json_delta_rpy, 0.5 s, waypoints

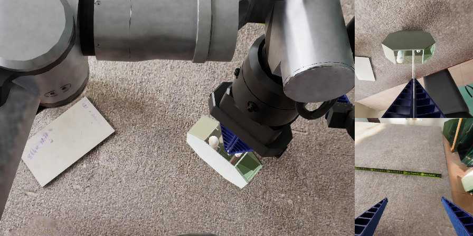R 440 -215 207, 81 13 -58, 17 -99 1, 103. L 298 -19 199, -20 9 -97, -45 -89 1, 4. Camera 143 27 860, 26 7 -96, 24 -97 0

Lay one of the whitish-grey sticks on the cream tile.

{"left": {"position": {"x": -8.0, "y": 22.5, "z": 104.4}, "rotation": {"roll": 0.0, "pitch": -1.1, "yaw": -0.5}, "grip": 0.00}}
